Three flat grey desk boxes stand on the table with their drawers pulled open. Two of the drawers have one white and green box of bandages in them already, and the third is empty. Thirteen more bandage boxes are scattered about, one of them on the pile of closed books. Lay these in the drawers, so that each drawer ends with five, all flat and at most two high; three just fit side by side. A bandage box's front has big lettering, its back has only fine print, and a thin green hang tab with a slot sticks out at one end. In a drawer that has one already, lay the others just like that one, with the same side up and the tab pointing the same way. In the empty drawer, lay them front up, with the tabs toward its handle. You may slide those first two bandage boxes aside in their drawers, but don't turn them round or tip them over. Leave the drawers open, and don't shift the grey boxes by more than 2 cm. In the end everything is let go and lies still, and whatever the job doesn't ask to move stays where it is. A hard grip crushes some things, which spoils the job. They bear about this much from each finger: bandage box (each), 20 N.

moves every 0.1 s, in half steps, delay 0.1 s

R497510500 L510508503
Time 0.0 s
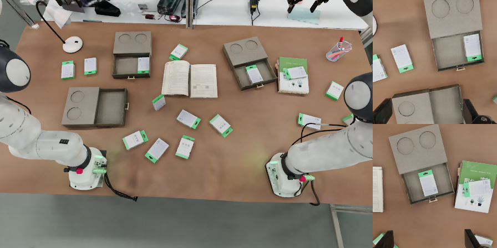C570 R616650427501600502600499507088e629605310 L376655439506600501599494487088e368607321

R494522499 L522518506503502500500
R486566498500496500500 L566554519507508500500
R479600495500492500500 L600584526512512499500
R472632496501490502500 L628608533514514499500
R472636498501490502500 L630612536516514501500
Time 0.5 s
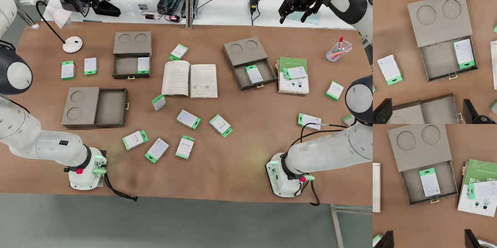C570 R612669426501600500599499512088e629604308 L395671444507599507598494479088e372608323

R472638496501490502500 L633612539516514501500
R472638496502492499500 L634614541516514498500
R472638498503492500500 L631612540515514497500
R472638498500490500500 L630610539515514497500
R473636500500490500500 L634610541516516498500
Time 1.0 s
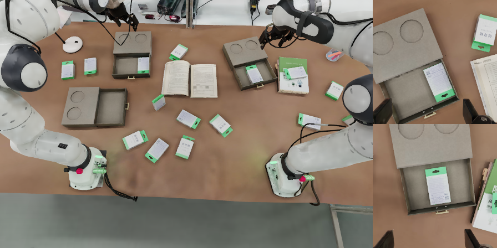C570 R604706425500600500598499520088e627606312 L431701454511598519593496464088e380614333

R472636498500490500500 L637610541516516498500
R472636498503490500500 L633610544515514497500
R474634499501492502500 L633608544514514495500
R478606501500494500500 L628608543514514495500
R484580502500494500500 L624608541514512495500
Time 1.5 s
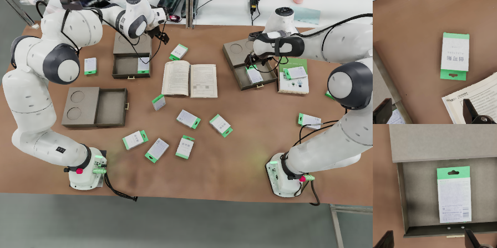C570 R597741424500600499596500528088e624611324 L467731463518594529587498450088e393631349

R490534503 L585594532510508497500
R498510501 L553580521506504498500
R501496502 L515540514
L503514508
hold
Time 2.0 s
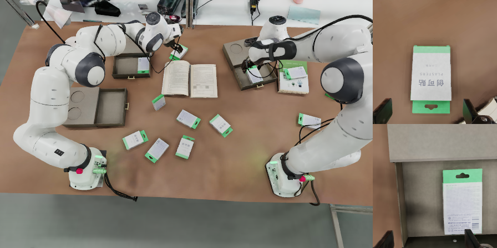C570 R596746424500600500596500529088e623613329 L480749467522592533584499446088e402647357

hold
hold
hold
R500504500500500500460 L506506508
R501508502500500500460 L512512516
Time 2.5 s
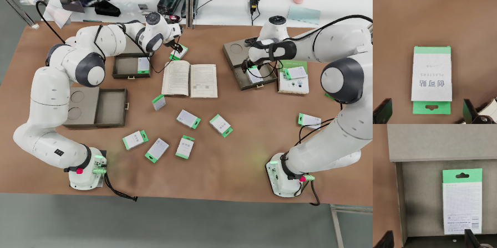C570 R596746424500600500596500529086e623614330 L480749468521592533585499447088e403650358

R501528504500500500460 L526542536
R499546508502500499460 L534564547
R498554511502500499460 L528566542
R499550513502500499460 L518550529
R500530510500500500460 L507528517
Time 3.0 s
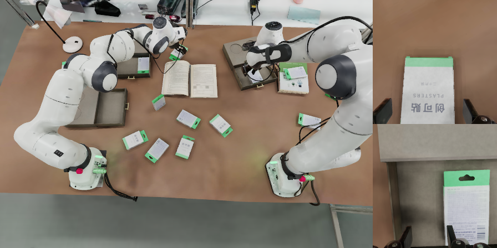C570 R596756425500600500595500530038e622617334 L486762476521592533585500447088e407666362

R500518507500500500463 L507522512
R500510503500500500472 L506516508
R500512503501500502481 L504510505
R500530503501500502491 L502502503500502500484
R500542503 L501502502500502500484
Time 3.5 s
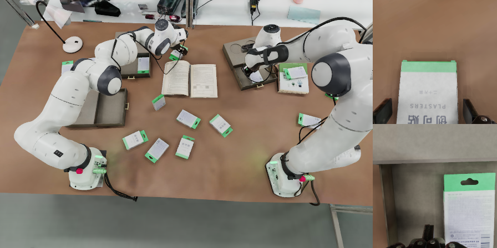C570 R596760426500600500595500530000e621619338 L487766477521592533584500446084e408672362

R500536500 L501502502500500500487
R500520503
R506504505 L501490502
R511502505 L500480500
R523502508 L496442495498498501500
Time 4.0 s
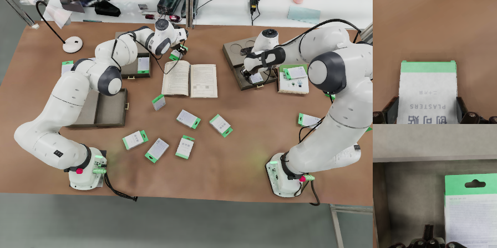C570 R597765426500600500596500530000e622622340 L487764478521592533584500446072e408668361

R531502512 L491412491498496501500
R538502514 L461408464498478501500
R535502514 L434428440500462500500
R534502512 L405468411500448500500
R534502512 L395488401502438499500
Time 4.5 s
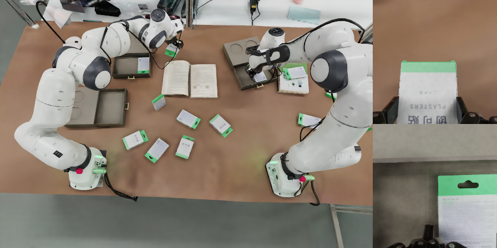C570 R606765429500600500595500530000e624622341 L475745468512592536596499470072e406645353

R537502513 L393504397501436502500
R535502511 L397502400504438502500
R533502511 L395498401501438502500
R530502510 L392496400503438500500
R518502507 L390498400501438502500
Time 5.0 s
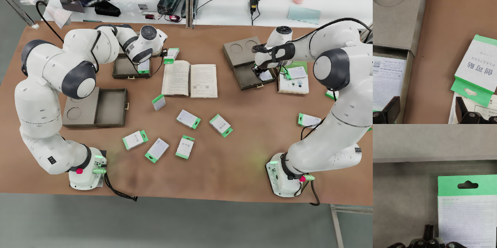C570 R615765432500600500595500530000e627622342 L447746442489592537595500530072e403623333

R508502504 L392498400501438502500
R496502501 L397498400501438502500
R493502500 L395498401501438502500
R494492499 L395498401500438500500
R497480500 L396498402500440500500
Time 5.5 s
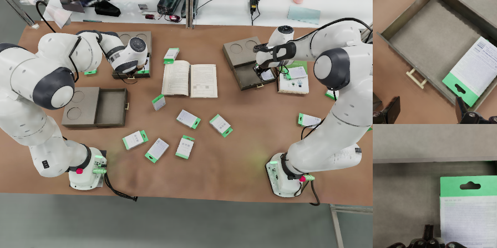C570 R615765432500600500595500530000e628621341 L419745416469592524561500579072e394611320

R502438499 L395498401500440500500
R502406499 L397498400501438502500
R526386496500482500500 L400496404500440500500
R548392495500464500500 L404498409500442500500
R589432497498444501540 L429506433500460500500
